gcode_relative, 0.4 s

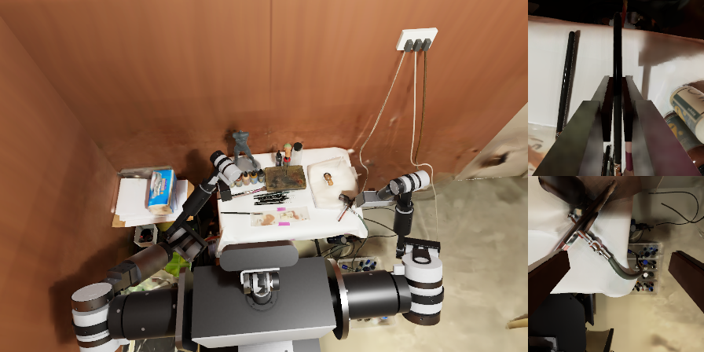R 408 -473 87, 25 3 -97, -2 -100 -4, 74. L 522 124 63, 0 1 -100, 98 19 0, 6. Camera -163 -2 1285, 53 -4 -84, -8 -100 -1

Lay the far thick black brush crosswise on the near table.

T2 G91 G1 X-11.5 Y-14.2 Z0.6 A0.0 B0.1 C-15.5 S4.1
